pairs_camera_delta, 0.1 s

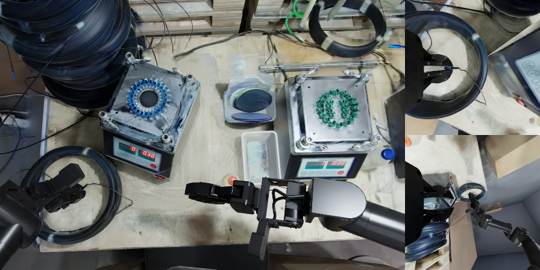R -26 141 798, -92 -4 38, -32 -48 -82, 25. L -398 183 1044, 17 9 98, 58 80 -18, 9. Camera 1097, 0 -21 -98

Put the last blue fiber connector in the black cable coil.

R: position x=+1 y=+1 z=+2 rotation rx=-0.2 ry=+0.3 rz=+0.1 | L: position x=-1 y=+2 z=+12 rotation rx=-1.0 ry=-2.2 rz=-0.5 grip=-9
